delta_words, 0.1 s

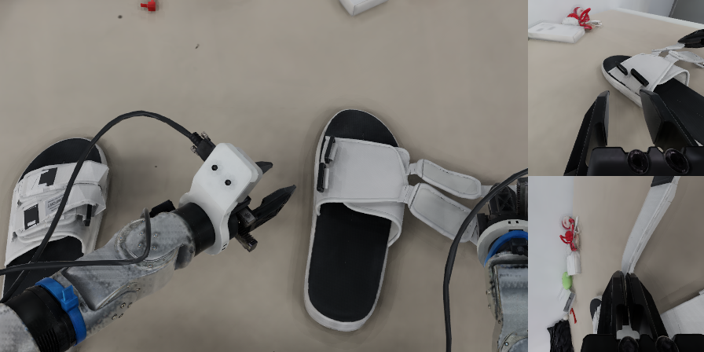R 261 616 288, 19 51 84, 19 82 -54, 2. L 14 584 287, 72 34 61, 65 -1 -76, 31. Camera 661, 0 89 45, 100 0 0

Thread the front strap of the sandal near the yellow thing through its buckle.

R left 5 up 11 away 2 tipaway 1 ccw 3 tipright 7 close 2 L right 0 tipaway 0 open 1
